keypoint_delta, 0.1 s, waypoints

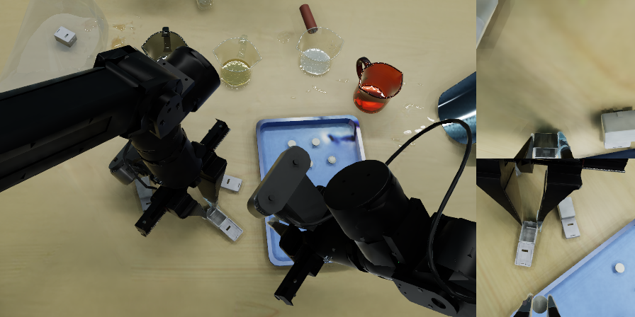R 74 634 193, -56 74 38, 56 0 83, 10. L -12 697 230, 35 90 -24, 57 0 82, 18. Camera 711, 4 92 40, 100 -4 0

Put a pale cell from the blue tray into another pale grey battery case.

R474496506500498507495498499 L502500500493499488504499505
